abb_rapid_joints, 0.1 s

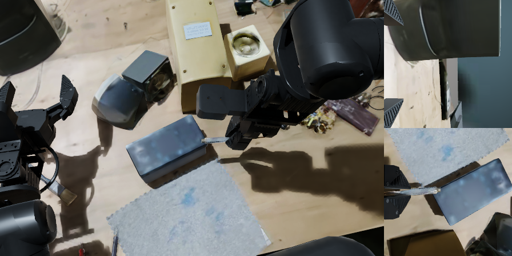R joints -89 -54 94 -127 -91 71 -6, 345 -133 122, 7 19 -98, 95 -30 1, 10. L joints 0 11 3 -115 8 36 -9, 591 232 156, 95 -14 -29, -15 -99 -1, 108. Camera 146 20 813, 33 -10 -94, -29 -96 0
T_ROB_R: MoveAbsJ [-89.1,-54.5,94.0,-126.8,-91.3,71.1,-6.2], vmax, fine, tool0;
T_ROB_R: g_MoveTo 10.5;
T_ROB_L: MoveAbsJ [-0.1,11.0,3.4,-114.8,7.8,35.6,-8.9], vmax, fine, tool0;
T_ROB_L: g_MoveTo 107.8;

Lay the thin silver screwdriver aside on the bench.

T_ROB_R: MoveAbsJ [-89.0,-61.2,97.0,-130.8,-85.7,68.8,-2.7], vmax, fine, tool0;
T_ROB_R: g_MoveTo 0.0;
